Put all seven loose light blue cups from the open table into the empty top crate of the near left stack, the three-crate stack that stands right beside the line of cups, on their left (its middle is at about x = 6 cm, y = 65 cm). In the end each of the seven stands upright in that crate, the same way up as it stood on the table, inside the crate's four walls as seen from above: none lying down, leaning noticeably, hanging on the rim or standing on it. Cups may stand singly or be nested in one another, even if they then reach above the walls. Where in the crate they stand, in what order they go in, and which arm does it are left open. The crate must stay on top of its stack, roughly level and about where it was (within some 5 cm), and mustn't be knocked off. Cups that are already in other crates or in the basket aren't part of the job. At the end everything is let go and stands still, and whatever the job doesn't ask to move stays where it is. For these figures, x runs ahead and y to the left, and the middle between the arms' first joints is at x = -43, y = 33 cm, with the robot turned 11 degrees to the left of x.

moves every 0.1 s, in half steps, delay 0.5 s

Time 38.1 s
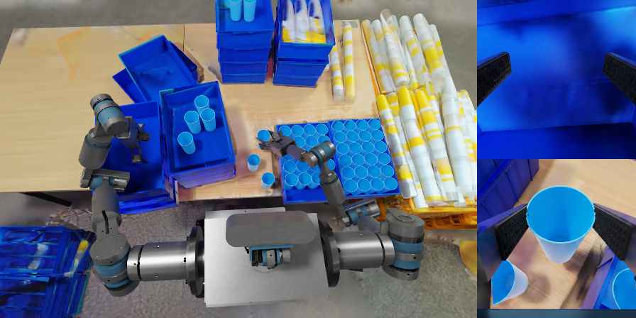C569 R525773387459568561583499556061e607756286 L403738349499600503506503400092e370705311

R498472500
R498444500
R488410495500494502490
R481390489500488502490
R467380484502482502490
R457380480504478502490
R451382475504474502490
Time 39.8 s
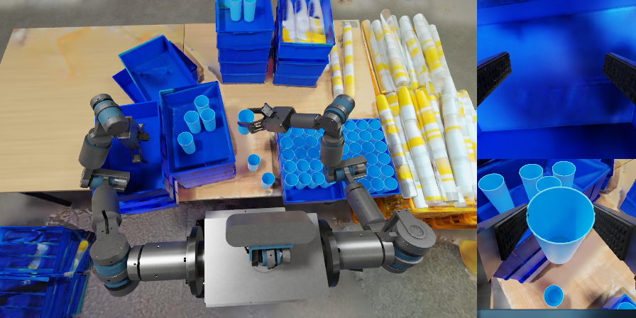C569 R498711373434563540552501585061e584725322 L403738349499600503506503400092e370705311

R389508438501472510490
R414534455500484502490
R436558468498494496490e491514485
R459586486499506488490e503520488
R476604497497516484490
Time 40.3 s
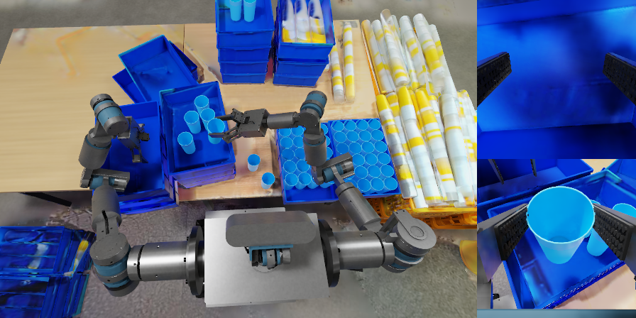C569 R470705358420556521525500597061e573723319 L403738349499600503506503400092e370705311

R486604501497518482490
R486600501497516482490
R490576501499512488490e502508494
R492554500498508492490e508504502
R498532504
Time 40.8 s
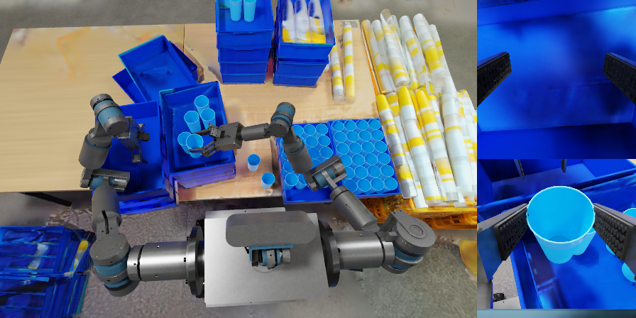C569 R452720350420559515519501598061e568726314 L403738349499600503506503400092e370705311

R500518502
R500508500500500500518
R500506500500500500518
R500502500500500500516
R500500500500500500505e508496508
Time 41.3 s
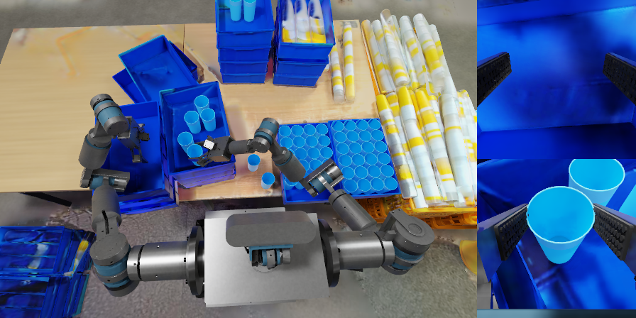C569 R449740350430568522530501595061e567730310 L403738349499600503506503400092e370705311

R500500502e508496508
hold
hold
hold
hold
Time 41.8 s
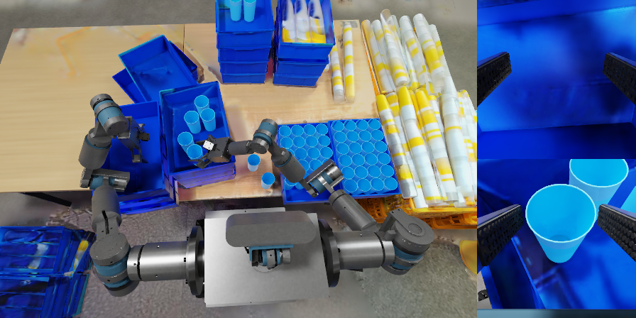C569 R449742349430568522530501595077e568731310 L403738349499600503506503400092e370705311

R512468495
R527438491
R544436496
R558446499500502498500
R584472507
R604490512500504496500
R619500515498506496507
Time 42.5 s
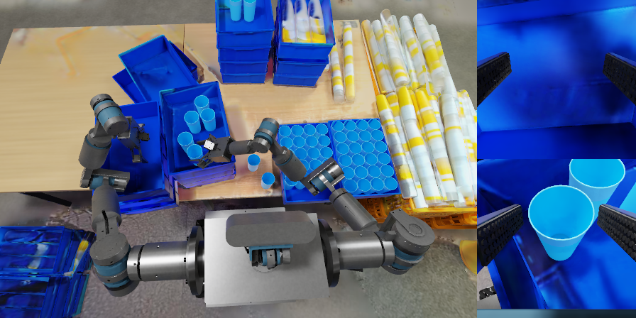C569 R450738349430568522530501595077e569730312 L403738349499600503506503400092e370705311

R625498515498506496507
R627510517498508496508
R627518517498508496505
R615548514498512496505
R603572514498514496500e571562448
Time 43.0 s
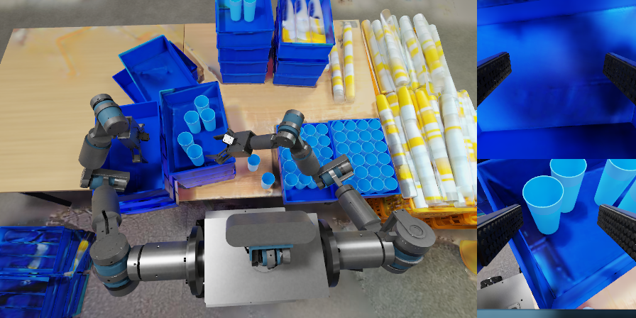C569 R471728350432569524532500595077e577728317 L403738349499600503506503400092e370705311

R582598508498516496500e568572426
R564614507498518498500
R554622505498516498500
R552624505498516498500
R536622506498514498500
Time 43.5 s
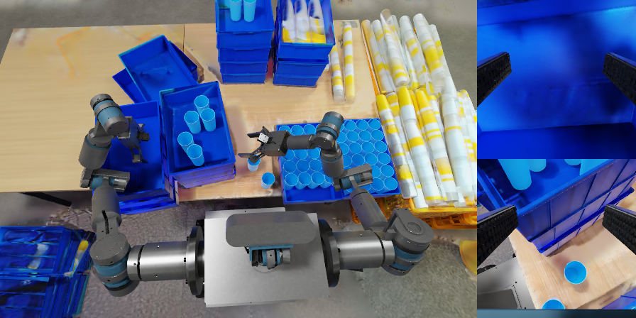C569 R503735354436572528540500592085e596737315 L403738349499600503506503400092e370705311

R522620509498512498500
R503590510498506498500
R492564508
R490528505
R496506502
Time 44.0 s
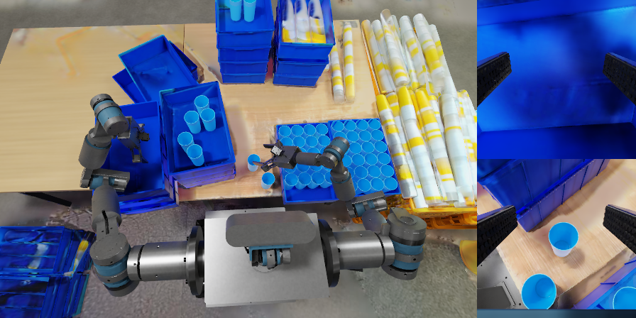C569 R518764356442573537553499585086e613753293 L403738349499600503506503400092e370705311

hold
hold
hold
R492520506
R483540511
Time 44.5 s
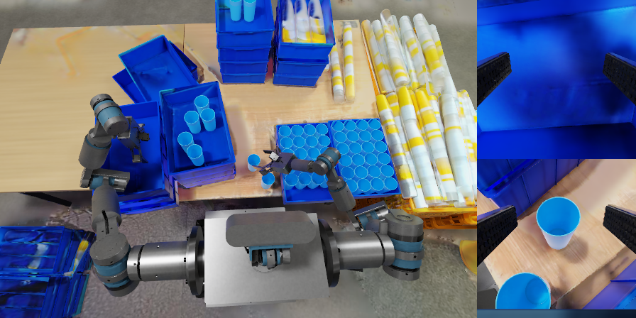C569 R519782358445574538557500582086e618757281 L403738349499600503506503400092e370705311

R477550511
R477552513
R481542511
R486530507
R490518505500502500460
R494512502500502500460
R498506500500500500460
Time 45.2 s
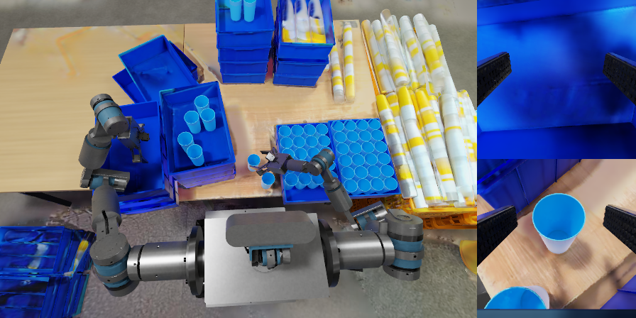C569 R515790361445574538556499583086e616758280 L403738349499600503506503400092e370705311

R500502500500500500474
R500478500500500500474
R500456500500500500474
R500422500
R500392500
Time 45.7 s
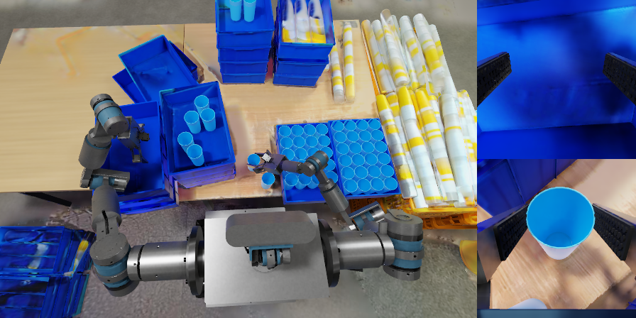C569 R512795363445574539557499582062e614758279 L403738349499600503506503400092e370705311

R500390502
R498400502
R498444502
R498484502
hold
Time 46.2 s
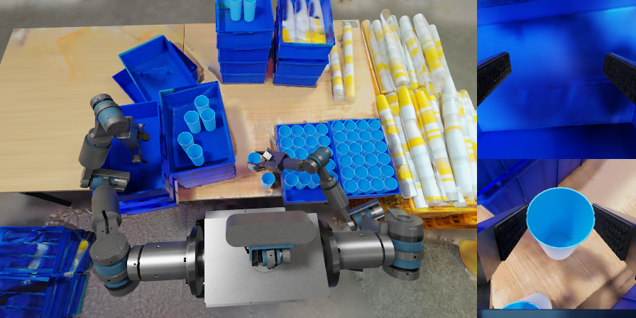C569 R513784362445575538557500582062e613757283 L403738349499600503506503400092e370705311

hold
hold
R500474500
R498446500
R490410503502498504490
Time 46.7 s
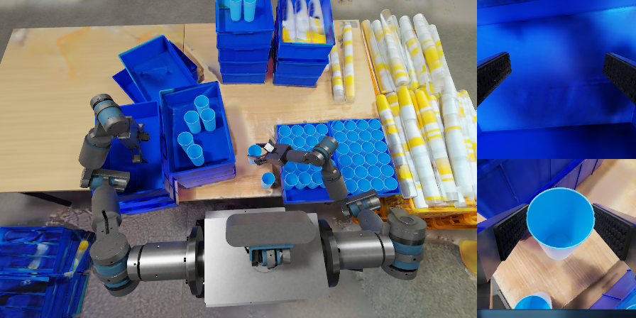C569 R512767363445574539557499582062e607752294 L403738349499600503506503400092e370705311

R484386503504496504490
R478374505504496504490
R476374505504496506490
R476374505504496506490
R476372505506496506490
R466378506506496508490
R453384509506496508490
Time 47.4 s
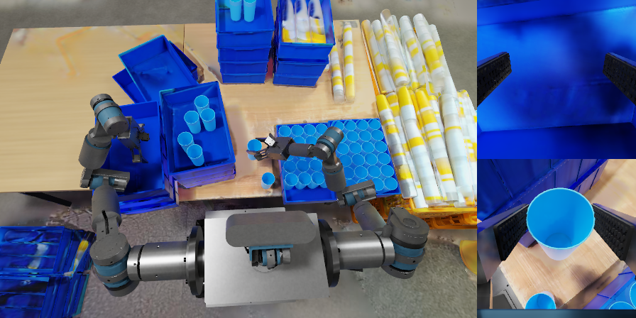C569 R510748362443573538556500583062e600745305 L403738349499600503506503400092e370705311

R427416516507494510490
R405444523507492512490e444478497
R399480524507492512490e451502481
R397500522507492512490
R409534523502496504490
